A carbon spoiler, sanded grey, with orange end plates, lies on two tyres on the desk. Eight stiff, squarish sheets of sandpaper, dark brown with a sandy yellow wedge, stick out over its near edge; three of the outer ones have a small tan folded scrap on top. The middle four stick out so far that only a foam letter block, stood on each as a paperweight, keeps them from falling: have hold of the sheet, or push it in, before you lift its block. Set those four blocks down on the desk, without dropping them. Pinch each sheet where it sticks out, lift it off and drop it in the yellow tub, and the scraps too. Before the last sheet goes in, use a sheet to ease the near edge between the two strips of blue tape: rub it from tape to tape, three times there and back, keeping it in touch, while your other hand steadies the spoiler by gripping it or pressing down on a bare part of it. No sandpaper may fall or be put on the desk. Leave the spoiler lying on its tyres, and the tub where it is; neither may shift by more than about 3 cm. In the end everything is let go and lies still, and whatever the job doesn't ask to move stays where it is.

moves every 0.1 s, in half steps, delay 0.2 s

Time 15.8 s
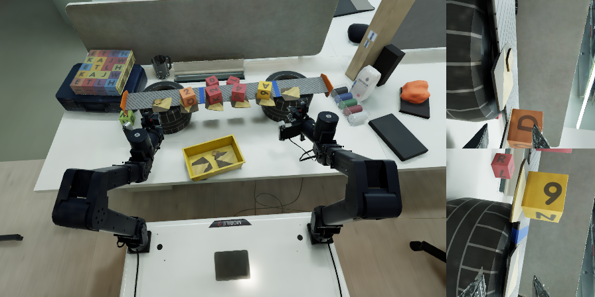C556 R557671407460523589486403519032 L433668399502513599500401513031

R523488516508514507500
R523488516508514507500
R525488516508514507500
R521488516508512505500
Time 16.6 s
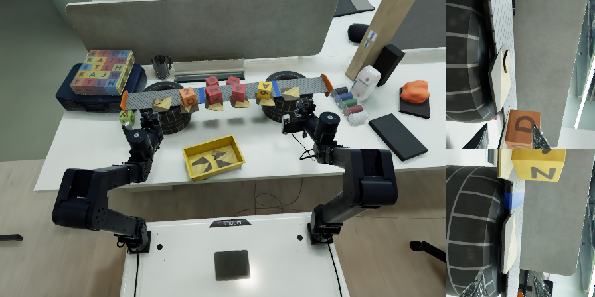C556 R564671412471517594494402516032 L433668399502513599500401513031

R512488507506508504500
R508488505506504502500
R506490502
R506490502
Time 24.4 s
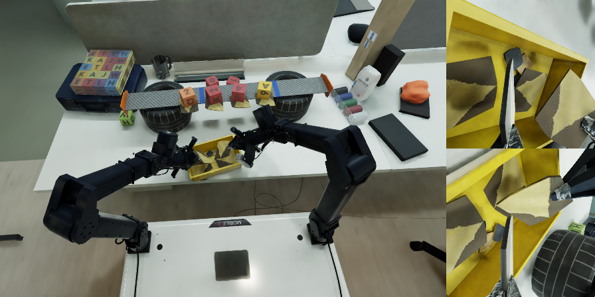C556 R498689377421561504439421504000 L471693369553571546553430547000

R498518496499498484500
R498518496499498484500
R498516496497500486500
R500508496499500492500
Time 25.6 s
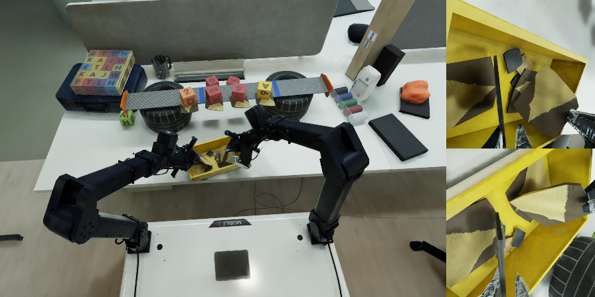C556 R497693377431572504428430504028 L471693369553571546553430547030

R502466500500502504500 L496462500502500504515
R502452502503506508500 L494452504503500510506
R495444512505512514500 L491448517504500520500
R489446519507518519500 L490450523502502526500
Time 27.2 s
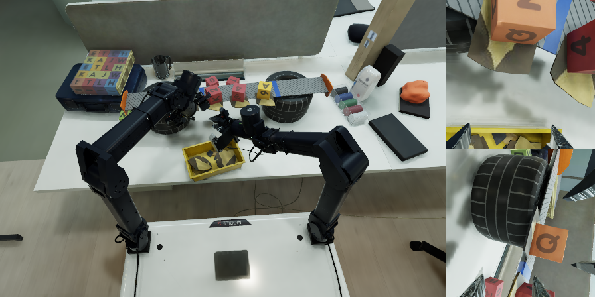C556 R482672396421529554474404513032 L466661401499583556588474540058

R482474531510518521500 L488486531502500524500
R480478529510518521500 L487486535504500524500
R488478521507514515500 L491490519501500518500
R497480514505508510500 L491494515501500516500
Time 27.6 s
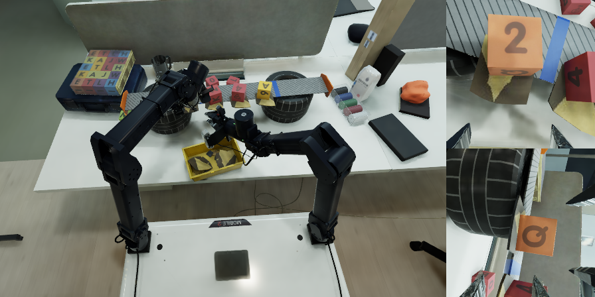C556 R478671400424519563484402511032 L465658407488581557591486540058

R499484508504504506500 L491496515501500516500
R502488504 L491496517503500514500
R502490504 L491498515501500512500
R502490504 L493496514501500512500
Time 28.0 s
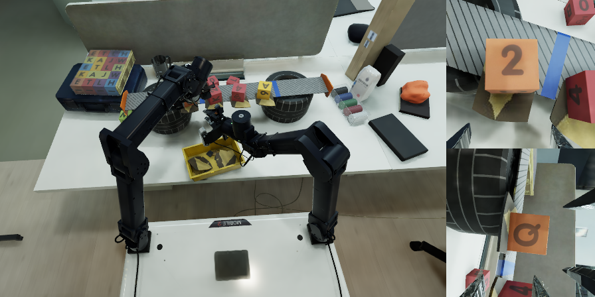C556 R477670402425516565487401510032 L464657411481580558592493539058

R502490504 L491496513501500512500
R500492504 L489496513501500512500
R500494502 L491496509501500510500
R500496502 L492498505501500508500
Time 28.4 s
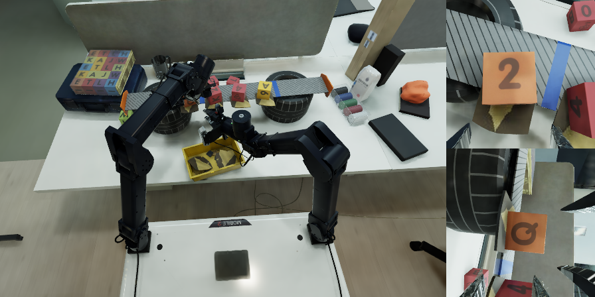C556 R478669402426515565489401510032 L464657413478578558592498539058

L492498501
L494498500
L494498500
L496498500
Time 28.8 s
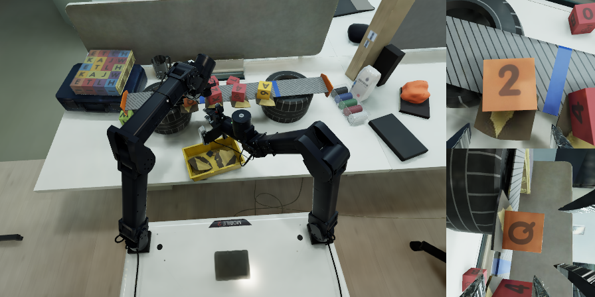C556 R478668402426514566489401509032 L463657414476577559592500538058

hold
hold
hold
hold
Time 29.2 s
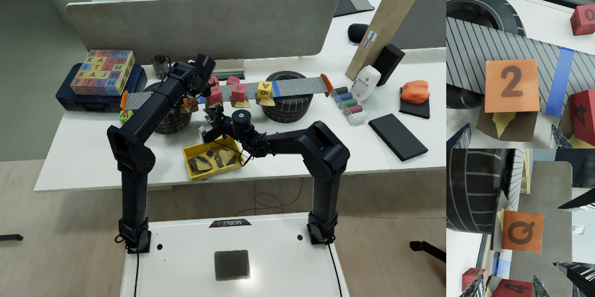C556 R477668402426514566489401509032 L463657414475577559592501539058

R489514507 L495508508500500500518
R481528517 L493514515500500500518
R474530522 L490522523500500498511
R472518522 L490528527
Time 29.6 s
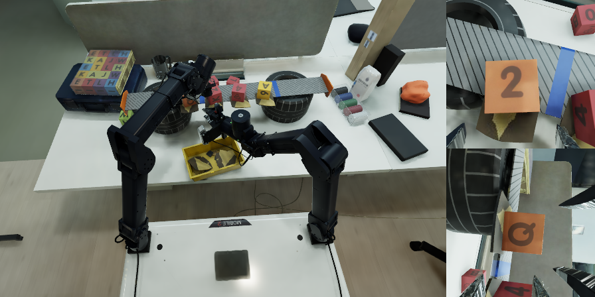C556 R476671404426514566489401509032 L462658415475577559592501538074

R472504522 L492532525
R475500518 L494528524
R479502514 L498524522
R488506505 L501516514
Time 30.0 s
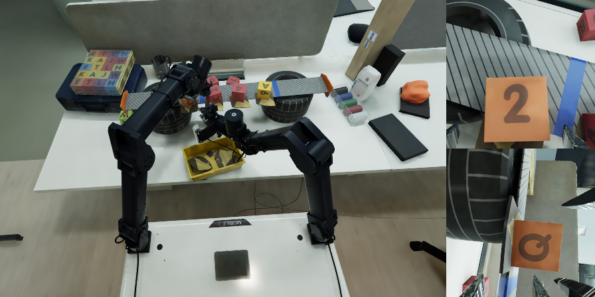C556 R471672409426513566490401508032 L459662419474577559592501539076

R492508503 L501516510
R492506505 L501514510
R489504507 L501516512
R489506507 L501518512
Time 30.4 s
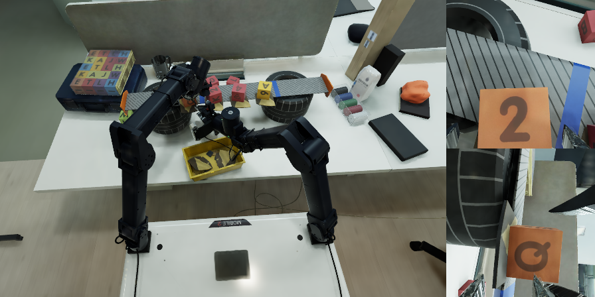C556 R469673410426513566490401508032 L459664421474576559592501539076

R489506507 L501516514
R490506505 L501516512
R492506501 L501512508
R496506500 L502504504
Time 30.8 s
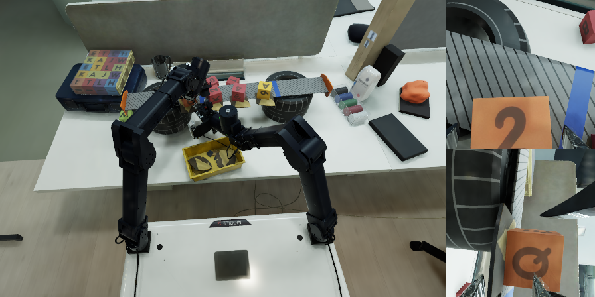C556 R467673412426513566490401508032 L458667423474577559592501539076

R498506498 L504504502
R500504498 L506504502
R500504498 L506504502
R498504498 L504504502
hold
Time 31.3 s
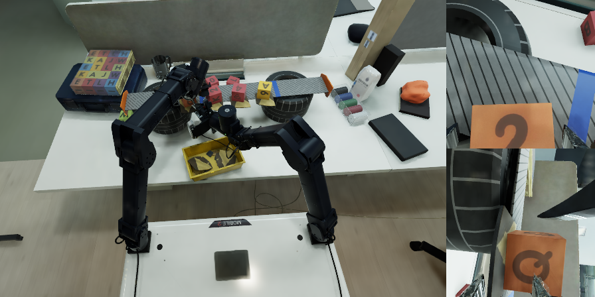C556 R467673412426514566489401509032 L458667424474577559592501539076

hold
hold
hold
hold
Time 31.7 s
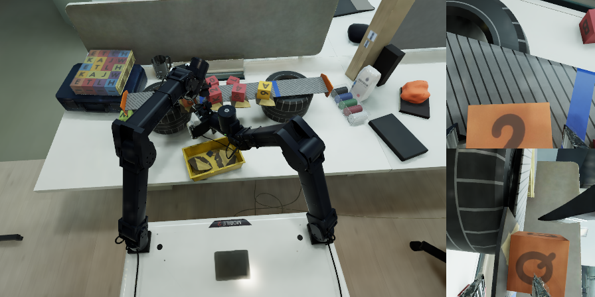C556 R466674412426515566489401509032 L458667424475577559592500539076

R500500500500500500468 L500500500500500500460
R500500500500500500468 L500500500500500500460
R500500500500500500482 L500500500500500500467
L500500498500500500486
L500502498500500500488
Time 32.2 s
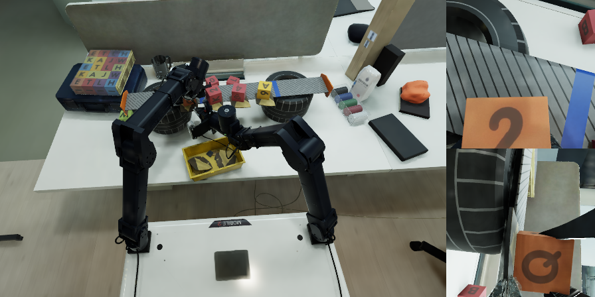C556 R466673412426514566489401509000 L458667424475577559592500539043

L500502498500500500488
L500500498500500500488
hold
hold
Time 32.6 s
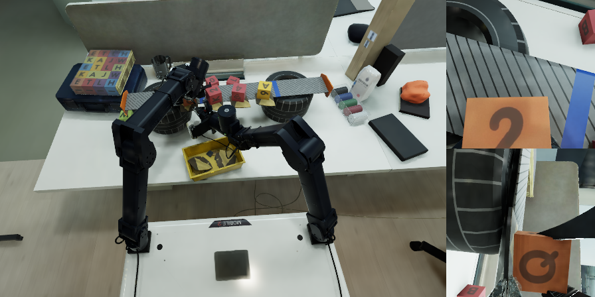C556 R466673412426514566489401509000 L458667424475577559592500539043

L500492498
L500486496
R500500498 L495472488
R500498496 L492464479
R503494488498498498500 L478456468502504500490
R506488480498498496500 L467452463504506500490
R511488465495494490500 L457462459504508500490
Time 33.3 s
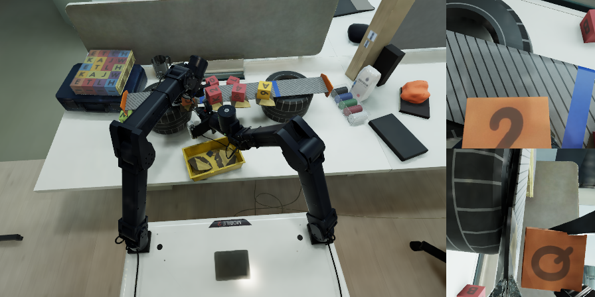C556 R467673412426514566489401509000 L456663421476577558593501538043

R515488455493492487500 L451474460504508500490
R522494446489488483500 L451486460504508500490
R524502442487486481500 L451494462506508500490
R531512440488484479500 L450508466506508500490
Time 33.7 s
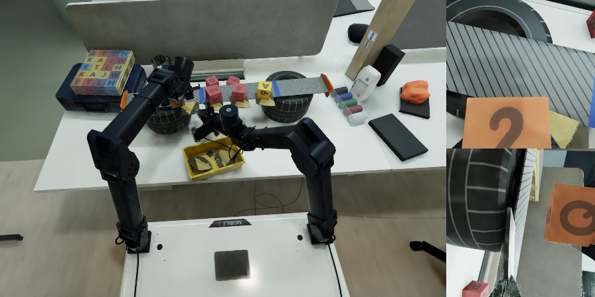C556 R470671404425523562481403513000 L447658412478577560594501534043

R533514440488482477500 L450514468506508500490
R534518442488482477500 L454524474506510500490
R536520443488484477500 L458532477506510498490
R536526445488484477500 L461540481506510498490
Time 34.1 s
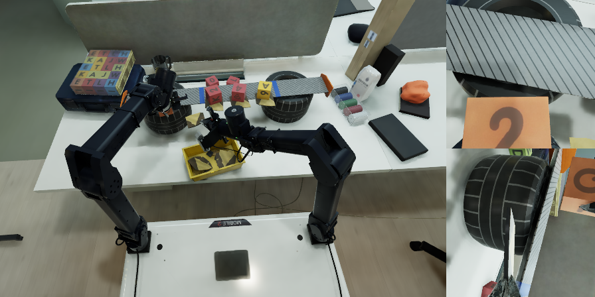C556 R476673393423539551466408519000 L437662404480576562596501529043

R536528447486484477500 L463542483508510501490
R534534446486484479500 L469546490508510501490
R534538446486484479500 L473548492508510501490
R530544452486482479500 L476550494508510499490
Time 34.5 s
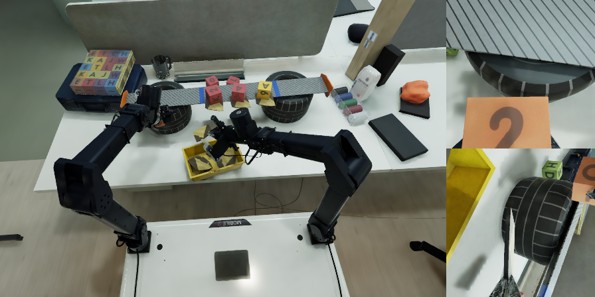C556 R483678382426554540451416522000 L429672398483575564597501525043

R525546456488482477500 L478552496508510499490
R517552463488484479500 L484554501508510501490
R510556471488484479500 L488556503508510501490
R501536482491488487500 L492556505508508501490
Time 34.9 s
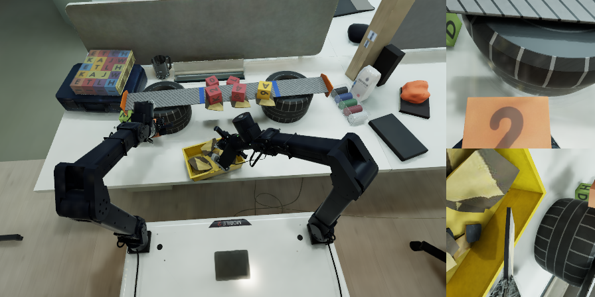C556 R488686375432567529437426524000 L425685395487574566598500519043

R499514492494494496500 L494552506506508500490
R494496498 L499534508506506500490
R494496500 L501526510506504498490
R496496500 L501524510506502498490
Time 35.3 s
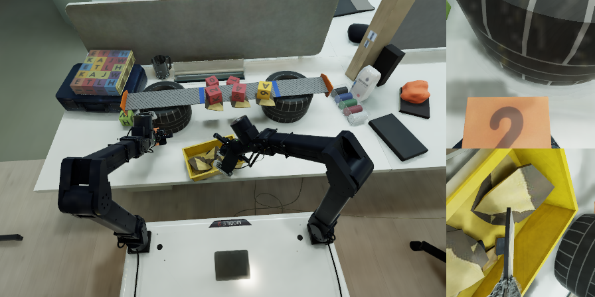C556 R489691373435572523432431524000 L423695395489573568599500515043

R496498500 L500526506
L500518506
L499514508502502500490
L499512508
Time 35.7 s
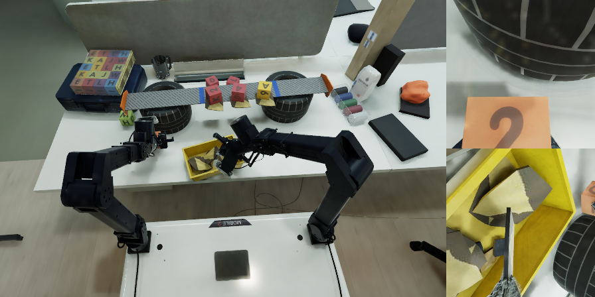C556 R489691372435572522432431524000 L424700395490572569599500515043

L500514504
L502514504
L502514506
L500510506
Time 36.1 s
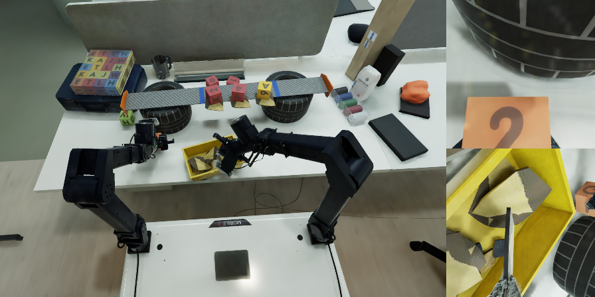C556 R488691372434572522432431524000 L423703395490572569599500514043

L500504504
L502498506
L502498504
L500498504
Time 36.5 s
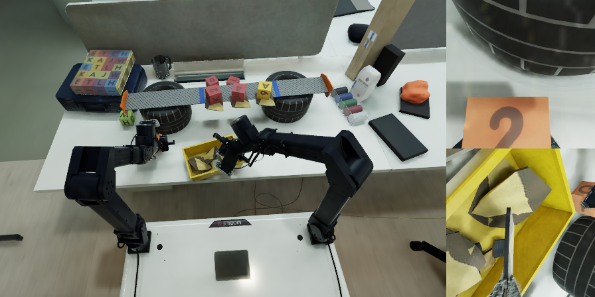C556 R488691372434572522432431524000 L423705395490572569599500514043

L500498506
L500500504
L500498504
L500498502
hold
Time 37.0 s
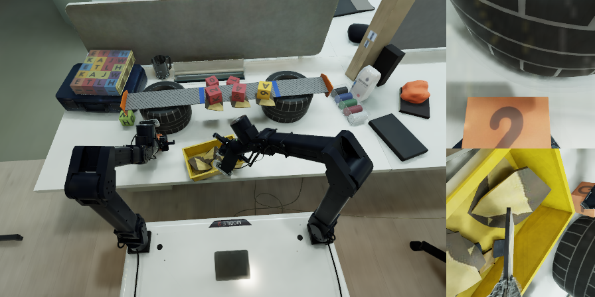C556 R488691372434572522432431524000 L423705395491572569599500514043

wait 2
R500500500500500500532 L500500500502500500534
R500498500500500500532 L500500500502500500534
R502490498500500500523 L500494498500500500525
R504484498500500500505 L500490494498500500506
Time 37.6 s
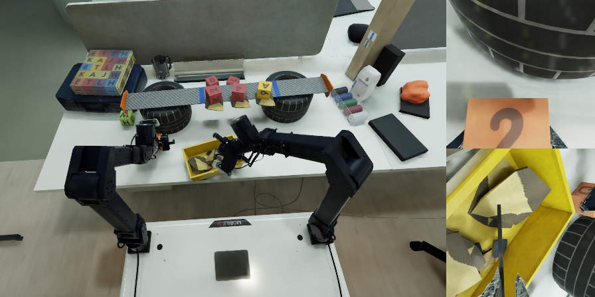C556 R488691373434572522432430524028 L424704396491571570599500514070

R510468501502502502500 L503472488
R512454503504504506500 L505458486
R519448515507508513500 L513448489
R522450524511512517500 L521448492
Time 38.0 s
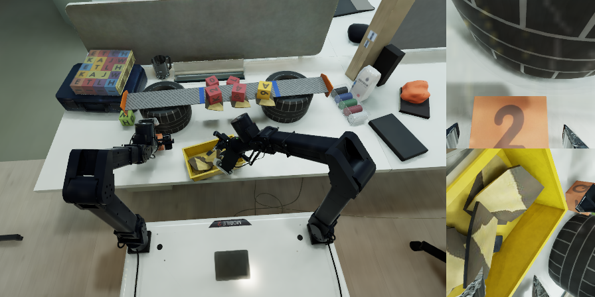C556 R489686373433570524434429523032 L424699395491571570599500513076

R527458538514516523500 L532450498500498500500
R527462546516518527500 L538454503
R528466552518520531500 L544456507
R526464554518520531500 L545458509500494500500
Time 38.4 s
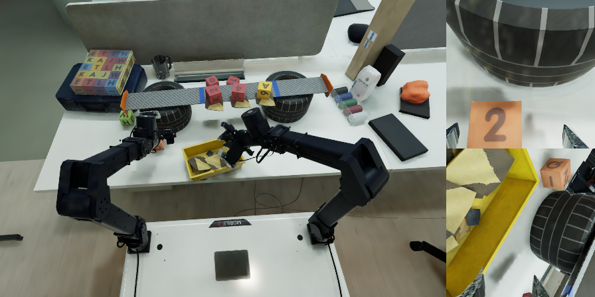C556 R494678380427559536446419523032 L430689395492570571599500512076

R526466556518518531500 L547460510500492500500
R526466556520518532500 L549466510498492502500
R524472558518518531500 L549466512498494502500
R522474560518520531500 L549466512
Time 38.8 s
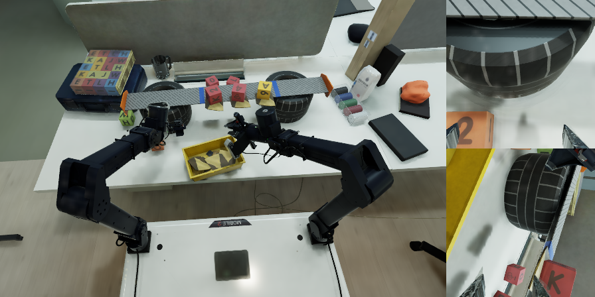C556 R499673390423539551465408519032 L440681398491569572599499513076

R517476561518520531500 L551466514500494502500
R513478561520520532500 L551466514500494502500
R509484541512514521500 L551468514500494502500
R507486517507508511500 L549466514500494502500
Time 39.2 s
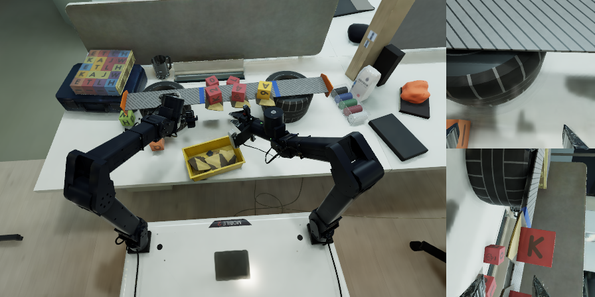C556 R502670402424519562485402512032 L452673402491569572599499514076

R504492504 L551468514500494502500
R504498502 L549468514500494502500
L551470516500494502500
L551470516500494502500
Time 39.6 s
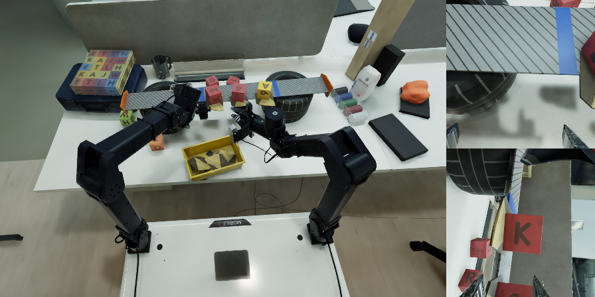C556 R502668404425514565490401509032 L463667406490568572599499514076

L551470516500494502500
L549472516500494502500
L525484508500494504500
L519488508500494504500
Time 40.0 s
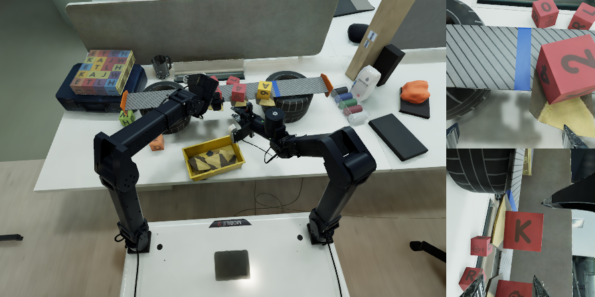C556 R503669404426514566490401509032 L475660410490568573599499516076

L521486512500494504500
L527484512
L516492505
L510496505
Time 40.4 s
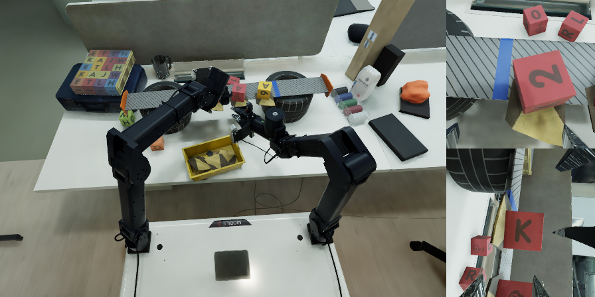C556 R503669404426514566490401509032 L480658413488568573599499517076

L510496507
L510496507
L508496505
L506496504
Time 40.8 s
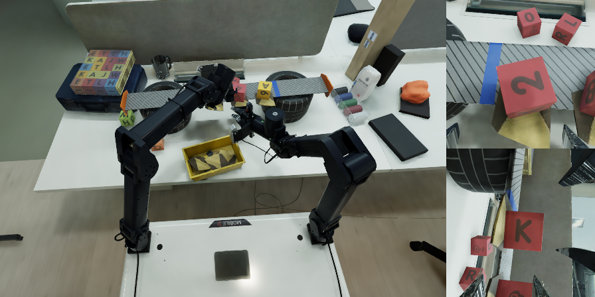C556 R503669404426514566490401509032 L483657415488568572599499517076

L508496505
L508496507
L504496502
hold
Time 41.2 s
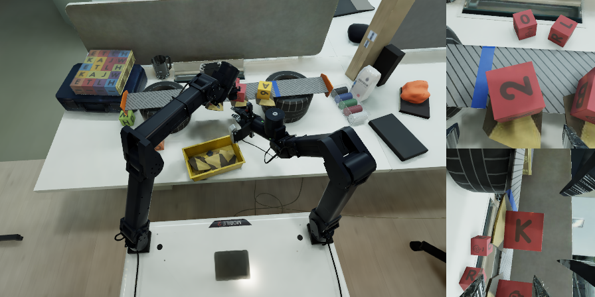C556 R503669404426514566490401509032 L486656417488568572599499517076

L494498498
L494500498
L494500498
hold
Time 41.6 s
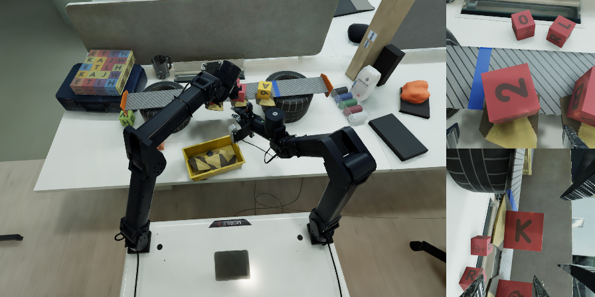C556 R503669404426514566490401509032 L486656417487568572599500517076

hold
hold
hold
hold
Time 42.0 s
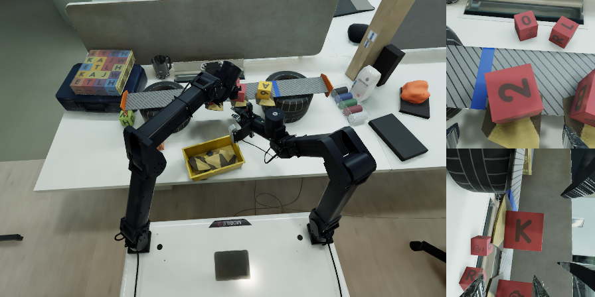C556 R503669404426514566490401509032 L485657416486568572598501518076

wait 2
R489512509 L497514518
R479524518 L493532534
R472524526 L493542544
R474514528 L495544542
R483502519 L500526528
R485502515 L504520522
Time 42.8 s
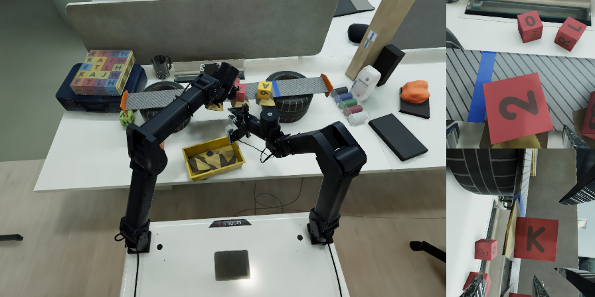C556 R498673408426514566490401509032 L483663422484568572598501520076

R481498517 L502522522
R481500517 L502524524
R487504513 L502520520
R489506511 L503510512
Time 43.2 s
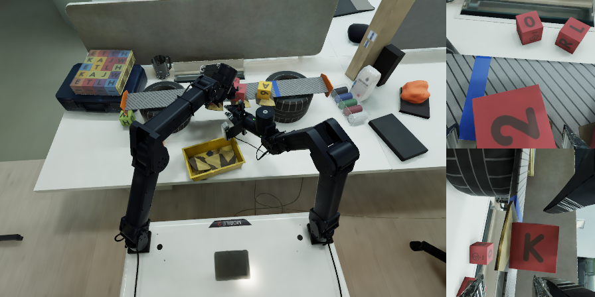C556 R496672410426513566490401508032 L483666425485568572598501519076

R489506513 L506502506
R487504513 L506500504
R487506511 L506500504
R487506511 L506500504
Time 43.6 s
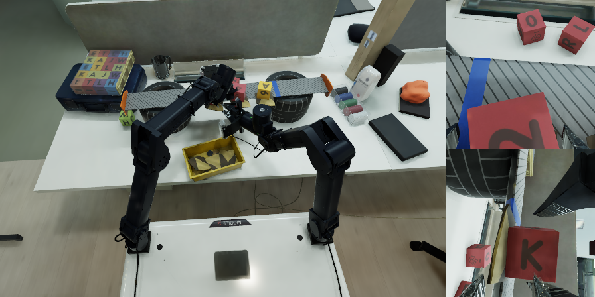C556 R493672413426513566490401508032 L482667427485568572598501520076

R491506507 L506500504
R496506506 L504500504
R498504502
R498504502
